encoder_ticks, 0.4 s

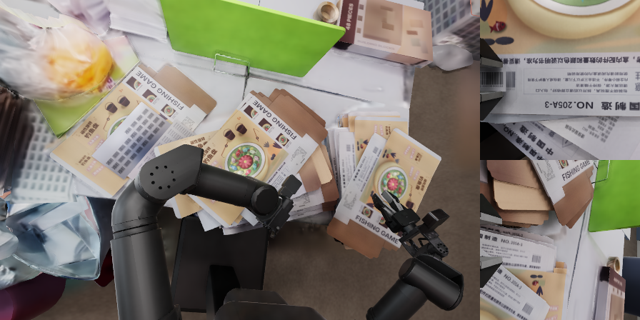R joints 21 -22 -42 -132 -5 55 60, 355 -432 218, 75 32 -58, 37 -93 -4, 35. L joints 94 160 67 -113 153 24 68, 262 -18 123, 0 0 -100, -54 -84 0, 25. Camera 298 197 939, 15 -15 -98, 13 -98 17
2292,1802,1569,549,1988,2676,2726,35,3113,3863,2812,767,3786,2323,2826,25

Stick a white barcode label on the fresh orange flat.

2292,1802,1569,549,1988,2676,2726,36,3119,3867,2806,778,3777,2325,2818,21
